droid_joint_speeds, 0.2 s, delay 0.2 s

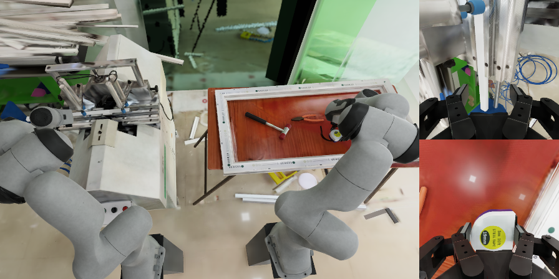R joints -43 39 4 -109 -6 148 -12, 483 -697 93, 0 0 -100, -93 -36 0, 58. L joints 42 32 -2 -109 60 183 18, 622 717 249, 53 38 -76, -82 0 -57, 59. Camera -116 11 1231, 49 -2 -87, -9 -100 -2

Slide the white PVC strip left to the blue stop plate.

[-0.18, 0.17, 0.05, 0.27, -0.02, -0.09, -0.33, 0.79, 0.26, 0.37, -0.30, 0.43, -0.20, -0.17, 0.41, 0.31]
